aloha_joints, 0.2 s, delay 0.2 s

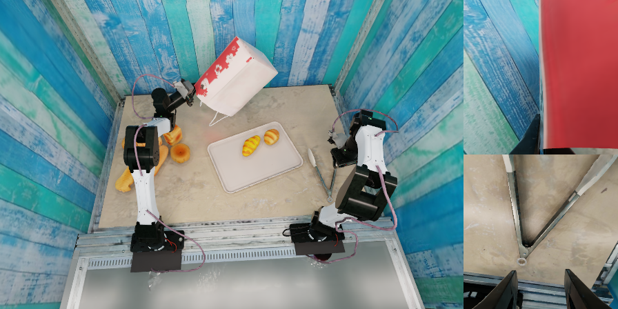R joints -25 84 69 -76 0 -37, 219 -404 136, -1 0 -100, 22 -98 -1, 34. L joints -5 134 90 56 50 14, 585 124 234, 56 -82 15, -72 -57 -40, 3. Camera -190 11 980, 49 -1 -87, -5 -100 -2
[-0.084, 2.331, 1.579, 0.985, 0.873, 0.242, 0.03, -0.429, 1.467, 1.209, -1.328, 0.006, -0.645, 0.37]

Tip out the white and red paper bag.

[-0.135, 2.255, 1.706, 0.794, 0.842, 0.748, 0.00, -0.429, 1.467, 1.209, -1.328, 0.006, -0.645, 0.37]
